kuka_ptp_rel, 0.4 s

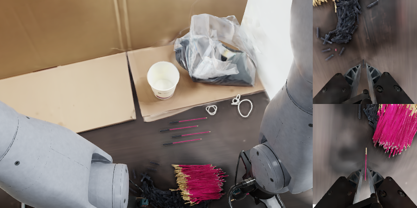R joints 22 -87 -95 -122 72 0 -11, 224 -229 18, 0 -1 -100, 98 22 0, 9. L joints -13 -81 62 -118 -84 30 8, 227 84 18, 0 0 -100, -99 17 0, 12. Camera 100 7 845, 41 -6 -91, -16 -99 0

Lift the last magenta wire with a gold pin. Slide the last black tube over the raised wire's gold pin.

R: PTP_REL {A1 -1.10, A2 0.54, A3 -0.08, A4 0.99, A5 -0.21, A6 -0.34, A7 -0.19}
R: GRIP(0.0)
L: PTP_REL {A1 0.96, A2 -0.18, A3 0.16, A4 0.76, A5 -0.29, A6 -0.22, A7 0.58}
L: GRIP(0.0)
